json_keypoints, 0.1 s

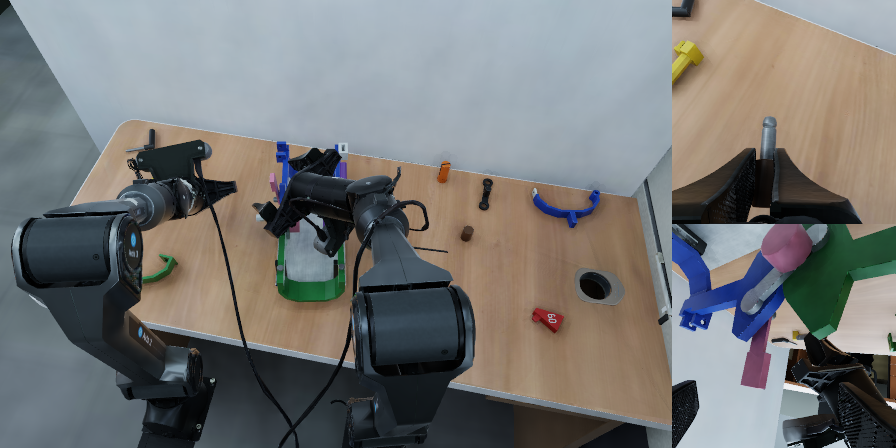R 312 70 164, 43 72 -55, -90 40 -18, 90. L 343 240 66, 63 15 -76, 36 -92 12, 13. Camera -178 -117 807, 56 11 -82, 20 -98 1
{"right": {"points": [261.1, -16.4, 229.2, 361.9, 48.0, 173.2, 262.8, 92.0, 153.8]}, "left": {"points": [266.6, 221.7, 157.5, 348.8, 224.3, 68.5, 336.6, 255.1, 64.4]}}

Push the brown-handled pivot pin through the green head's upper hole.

{"right": {"points": [261.3, -16.5, 229.2, 362.4, 47.6, 173.2, 262.9, 91.9, 153.6]}, "left": {"points": [260.7, 226.2, 152.2, 341.3, 242.0, 64.2, 333.5, 260.4, 62.6]}}
